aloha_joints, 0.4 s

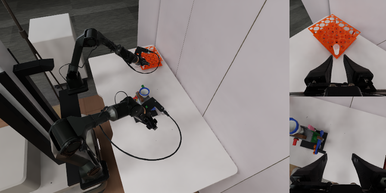R joints 18 80 -56 -3 44 4, 320 -207 199, 41 13 -90, 29 -96 0, 72. L joints -13 118 -70 69 39 -109, 478 331 101, 52 48 -71, 68 -74 1, 30. Camera 134 -627 959, 22 58 -78, 93 -36 0
[-0.234, 2.055, -1.230, 1.201, 0.682, -1.895, 0.30, 0.308, 1.390, -0.969, -0.053, 0.760, 0.062, 0.73]

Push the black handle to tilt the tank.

[-0.260, 1.999, -1.209, 1.153, 0.728, -1.863, 0.32, 0.308, 1.390, -0.969, -0.053, 0.760, 0.062, 0.74]
